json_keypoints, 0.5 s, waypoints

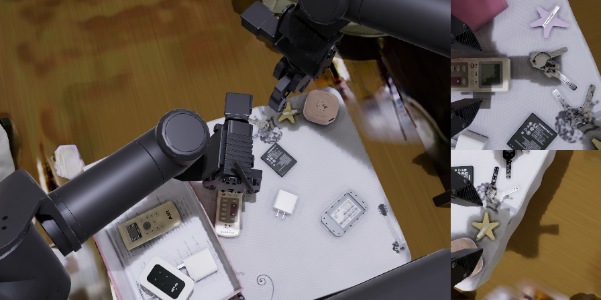R 484 -184 77, 0 0 -100, 49 -87 0, 59. L 340 -13 41, 0 0 -100, -37 -93 0, 64. Camera 159 55 905, 29 -9 -95, -29 -96 0
{"right": {"points": [483.9, -183.4, 197.5, 464.5, -149.1, 77.5, 503.0, -217.9, 77.5]}, "left": {"points": [340.1, -12.4, 161.4, 324.7, -51.5, 41.4, 355.7, 26.4, 41.3]}}

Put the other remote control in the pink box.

{"right": {"points": [483.9, -183.5, 197.8, 464.5, -149.0, 77.8, 503.2, -218.2, 77.8]}, "left": {"points": [345.0, -11.9, 135.1, 328.8, -51.5, 15.2, 359.4, 27.8, 15.0]}}
